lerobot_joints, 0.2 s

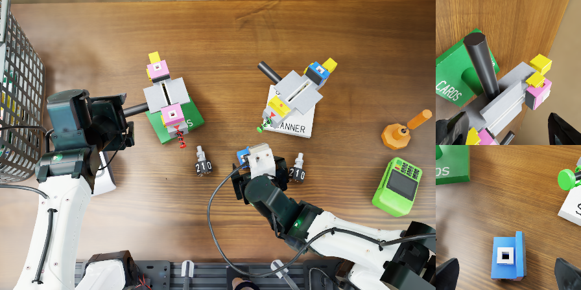R joints 54 82 20 22 28 21, 253 -37 64, 77 27 -57, 34 -94 1, 77. L joints 7 69 46 -24 17 -94, 344 243 171, 70 -21 -68, 71 14 69, 61. Camera 30 32 906, 30 1 -95, 0 -100 -1
{"right_j1.pos": 53.8, "right_j2.pos": 81.8, "right_j3.pos": 20.1, "right_j4.pos": 21.5, "right_j5.pos": 27.6, "right_j6.pos": 20.9, "right_grip.pos": 75, "left_j1.pos": 7.3, "left_j2.pos": 68.9, "left_j3.pos": 46.1, "left_j4.pos": -23.6, "left_j5.pos": 16.7, "left_j6.pos": -93.7, "left_grip.pos": 60}

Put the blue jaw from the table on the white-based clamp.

{"right_j1.pos": 53.8, "right_j2.pos": 81.8, "right_j3.pos": 20.1, "right_j4.pos": 21.5, "right_j5.pos": 27.6, "right_j6.pos": 20.9, "right_grip.pos": 76, "left_j1.pos": 2.6, "left_j2.pos": 73.3, "left_j3.pos": 56.3, "left_j4.pos": -29.1, "left_j5.pos": 19.8, "left_j6.pos": -89.9, "left_grip.pos": 60}
